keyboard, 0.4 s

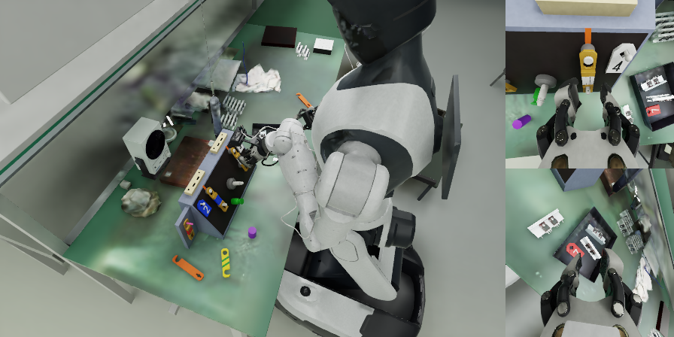R 184 867 924, -82 57 -8, -45 -55 70, 35. L -30 841 716, -60 75 28, 35 -7 94, 38. Camera 995, 0 79 62, 100 0 0

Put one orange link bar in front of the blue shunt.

L> a11 r22 s42 i12 e3 l6 z5
